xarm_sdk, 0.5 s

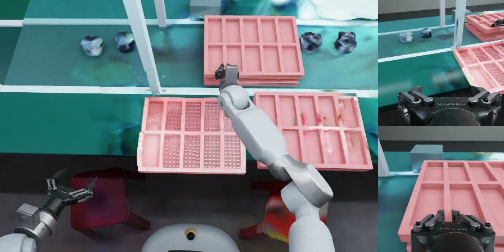R 796 -131 78, 85 0 -53, 0 -100 0, 16. L 308 348 181, 80 -20 -56, -25 -97 -2, 102. Camera 141 -18 1024, 37 3 -93, 3 -100 -2
right.set_servo_cartesian([796.1, -131.5, 78.4, -179.6, -57.8, -0.2])
right.set_gripper_position(130)
left.set_servo_cartesian([307.6, 347.9, 180.7, -178.2, -55.9, -15.8])
left.set_gripper_position(850)

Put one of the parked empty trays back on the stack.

right.set_servo_cartesian([781.9, -137.9, 96.9, -179.5, -58.0, -0.2])
right.set_gripper_position(20)
